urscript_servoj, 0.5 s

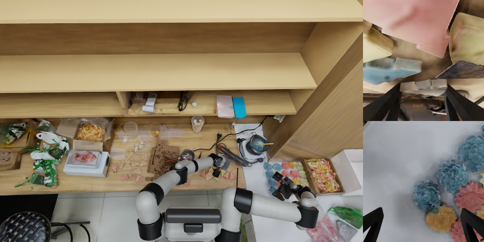R joints -28 100 -64 -82 40 -13 -43, 237 -549 83, 23 24 -94, 71 -71 -1, 89. L joints -42 -29 -82 -34 -95 -25 -35, 449 -251 13, 44 -24 -87, 48 88 0, 48. Camera -114 45 1346, 55 -1 -83, 0 -100 1
servoj([-0.4844, 1.7505, -1.1145, -1.4357, 0.6972, -0.2241, -0.7493]) # right
rq_move(2) # right
servoj([-0.7394, -0.5015, -1.4330, -0.6017, -1.6585, -0.4429, -0.6056]) # left
rq_move(120) # left

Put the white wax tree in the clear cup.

servoj([-0.8477, -0.4002, -1.4302, -0.8039, -1.5249, -0.4566, -0.7053]) # left
rq_move(142) # left
